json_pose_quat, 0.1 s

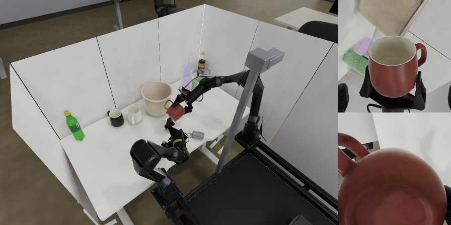R 296 16 213, 2 89 -45, -15 -45 -88, 92. L 201 107 221, 87 -47 -17, 39 42 82, 99. Camera -351 527 1049, 57 -39 -72, -57 -82 0
{"right": {"position": [0.296, 0.016, 0.213], "rotation": [0.522, -0.849, 0.070, 0.031], "gripper": 0.092}, "left": {"position": [0.201, 0.107, 0.221], "rotation": [0.623, 0.515, 0.567, 0.156], "gripper": 0.099}}

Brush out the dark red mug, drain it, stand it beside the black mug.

{"right": {"position": [0.295, 0.019, 0.221], "rotation": [0.533, -0.843, 0.067, 0.026], "gripper": 0.051}, "left": {"position": [0.210, 0.100, 0.213], "rotation": [0.619, 0.520, 0.568, 0.155], "gripper": 0.100}}
